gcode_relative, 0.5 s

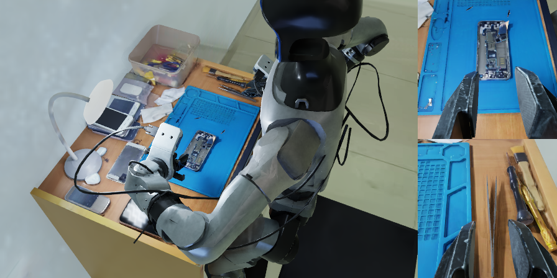R 128 -256 43, 83 -20 -51, -23 -97 1, 25. L 229 43 103, -15 -80 -58, -98 17 1, 28. Camera 31 527 859, 15 -58 -80, -97 -26 0

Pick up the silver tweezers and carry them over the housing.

T1 G91 G1 X-0.8 Y-1.4 Z-7.0 A0.1 B-0.2 C-0.4 S15.8
T2 G91 G1 X0.0 Y0.0 Z0.0 A0.0 B0.0 C0.0 S27.0
